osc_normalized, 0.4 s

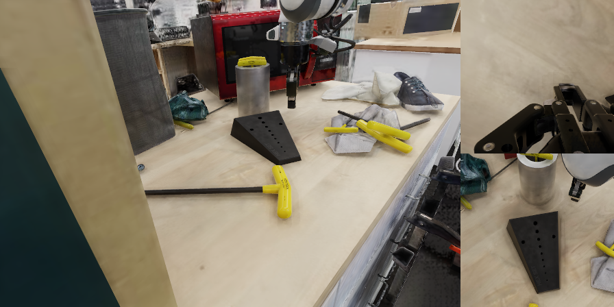R 593 -42 44, 0 1 -100, -48 88 1, 15. Camera 207 577 293, 64 -59 -50, -71 -70 -8

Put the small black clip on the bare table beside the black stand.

[0.006, 0.256, 0.116, 0.000, 0.000, 0.000, 1.00]
